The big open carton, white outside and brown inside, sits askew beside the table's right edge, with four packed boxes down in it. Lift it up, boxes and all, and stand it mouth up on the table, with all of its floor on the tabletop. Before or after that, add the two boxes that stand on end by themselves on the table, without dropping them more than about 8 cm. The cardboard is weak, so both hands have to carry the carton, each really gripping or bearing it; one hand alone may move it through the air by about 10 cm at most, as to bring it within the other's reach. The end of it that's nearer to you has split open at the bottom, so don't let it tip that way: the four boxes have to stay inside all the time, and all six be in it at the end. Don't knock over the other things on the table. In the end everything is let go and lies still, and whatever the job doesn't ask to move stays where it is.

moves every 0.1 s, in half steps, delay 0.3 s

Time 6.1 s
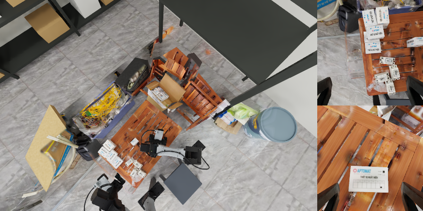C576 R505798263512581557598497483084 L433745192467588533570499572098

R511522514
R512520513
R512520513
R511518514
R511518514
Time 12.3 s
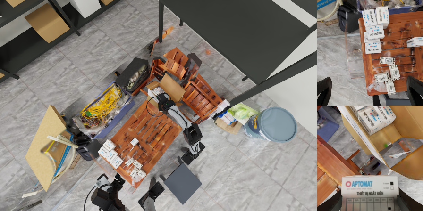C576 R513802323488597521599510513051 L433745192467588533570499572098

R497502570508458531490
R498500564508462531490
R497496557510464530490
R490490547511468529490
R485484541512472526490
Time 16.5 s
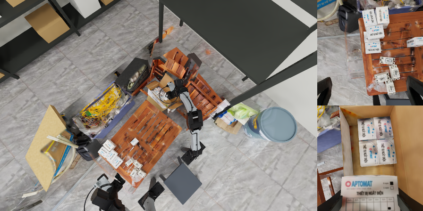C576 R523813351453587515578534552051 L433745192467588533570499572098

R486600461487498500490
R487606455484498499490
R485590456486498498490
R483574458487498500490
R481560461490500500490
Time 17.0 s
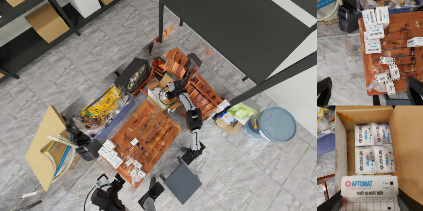C576 R522821353450585519577533554051 L433745192467588533570499572098

R485556464489500498490
R487552462487500500490
R488548464489500498490
R489544466489502498490
R488542464489502498490
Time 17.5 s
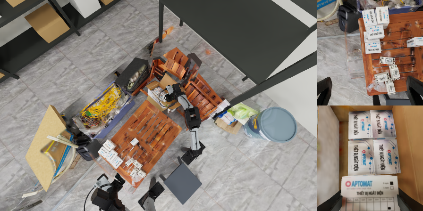C576 R521831351450585518577533555051 L433745192467588533570499572098

R489542466489502498490
R491540464489502498490
R492538466488500497490
R491536467488500497490
R492532469490500497490
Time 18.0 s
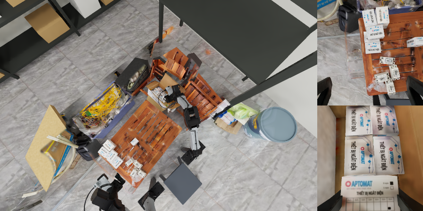C576 R520835350450585518577534555051 L433745192467588533570499572098

R491526472490500497490
R493520473492502499490
R493520473490502497490
R494520472490502497490
R494520472490500497490
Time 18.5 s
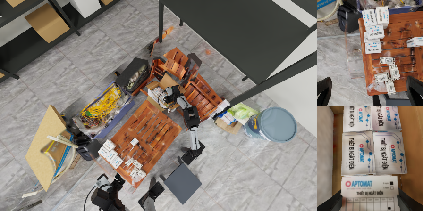C576 R520837349450585517577534555051 L433745192467588533570499572098

R494520472490500497490
R494520472490500497490
R494520472490500497490
R494520472490500497490
R495520474490502497490
R497516480493502498490
R499516481493500498490
R497516480493500498490
R499516481
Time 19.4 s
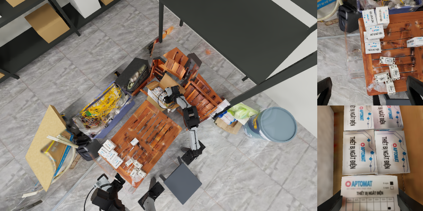C576 R519838349450585517577535554051 L433745192467588533570499572098

R499514481
R497514480
R497516480
R499514481
R499514481
R497514480
R499514481
R499514481
R499514481
R499514481
R499514481496498498516 L506504508501506502460
R499514481496498498516 L512506516501512504460
R496510485496498498511 L521512525502520506465
R497498502 L531510535502528509483
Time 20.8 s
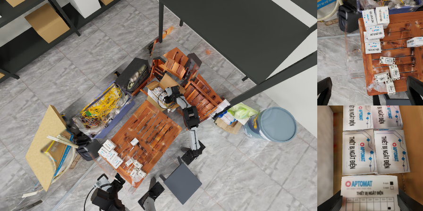C576 R519838348450585517577535553052 L433745192467588533570499572088

R503484510 L541510542504536512492
R505472516 L546512548505542514500
R507452530 L552518553505548514500
R504430549511500504500 L557520560505552514500
R508404568518500507500 L559522563506554515500
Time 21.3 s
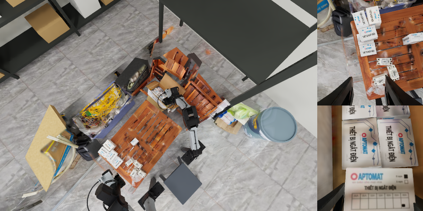C576 R519841345452587513578536552065 L437749198468587538579502562042

R512388576519500509500 L559522563506554515500
R505374581522500509500 L561522562506552515500
R499366586524498509500 L561524562508552514500
R466386572524494509500 L562524561508552514500
R440410557523490508500 L562524561509552516500
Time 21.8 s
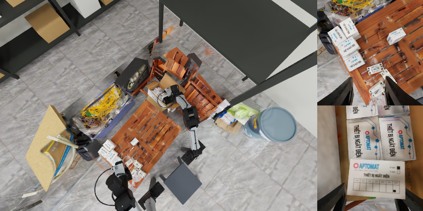C576 R520834346453588507578537550065 L447755210474583550594508534042

R451442539519492506500 L548514541507538512500
R435468520512492503500 L550514540507538510500
R432482516510492503500 L553516551510540513500
R447480522510496503500 L547514543508536511500
R447486519510498503500 L549520543507536510500
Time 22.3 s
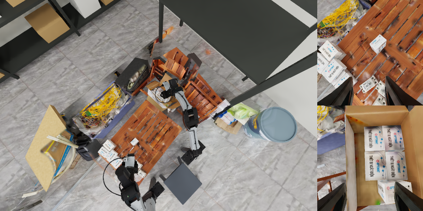C576 R512819354450586513575535556065 L456760223483579560598516506042

R448496521510500503500 L553524551508538511500
R457498522510502500500 L549524546506534508500
R466516518511502502500 L552532546504536509500
R474526519511504502500 L553532555506538511500
R489528516508504501500 L553530548504536509500
